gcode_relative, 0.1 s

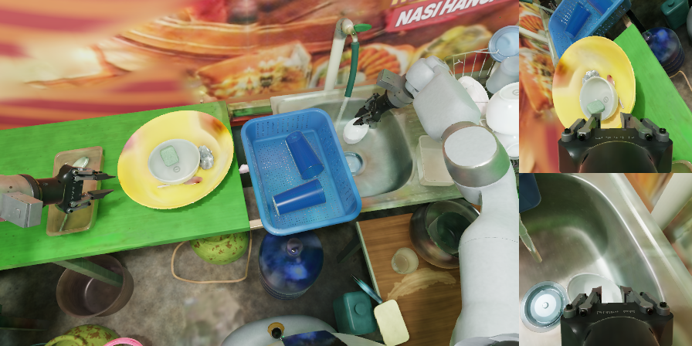R 702 -348 73, 25 33 -91, 90 -43 9, 29. L 457 340 336, 38 -49 -78, -74 34 -58, 30. Camera 103 66 1034, 43 -7 -90, -15 -99 0

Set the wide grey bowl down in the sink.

T1 G91 G1 X0.0 Y1.2 Z0.3 A0.0 B0.0 C0.0 S30.0
T2 G91 G1 X0.0 Y0.0 Z0.0 A0.0 B0.0 C0.0 S30.6
